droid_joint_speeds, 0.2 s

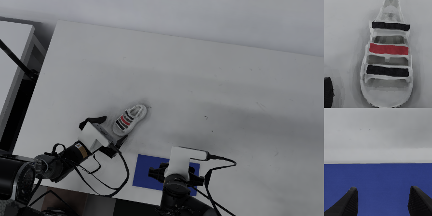R joints 68 96 -58 -33 49 88, 205 -22 91, 45 1 -89, 0 -100 -2, 43. L joints -1 101 -13 36 -55 -10, 300 194 35, 71 -47 -52, -53 -84 3, 88. Camera 85 -2 930, 33 6 -94, 17 -99 0

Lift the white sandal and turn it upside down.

[0.00, 0.00, 0.00, 0.00, 0.00, 0.00, 0.51, -0.22, 0.24, -0.15, -0.28, -0.05, 0.10, 0.00]
